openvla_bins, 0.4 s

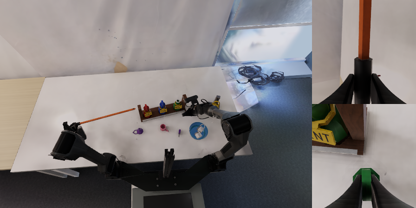R 233 51 1090, -13 14 98, 93 -32 17, 10. L -500 134 1000, -13 -54 83, 14 82 55, 20. Camera 1031, -3 -52 -86

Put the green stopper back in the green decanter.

122 122 122 127 128 129 12 128 128 128 128 128 128 0
